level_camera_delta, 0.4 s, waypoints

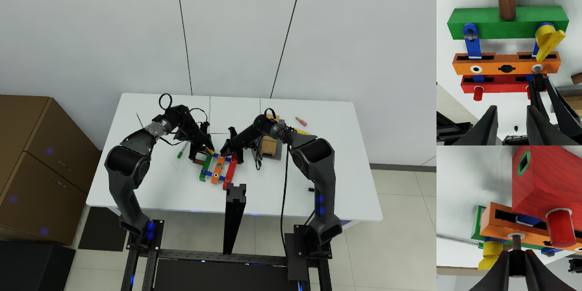R 17 934 495, -65 75 -11, 19 2 -98, 14. L -43 867 470, 47 87 -15, 31 0 95, 25. Camera 1016, -1 87 49, 100 1 0

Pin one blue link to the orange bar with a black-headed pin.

R498508499500499500498 L500500500500500500501
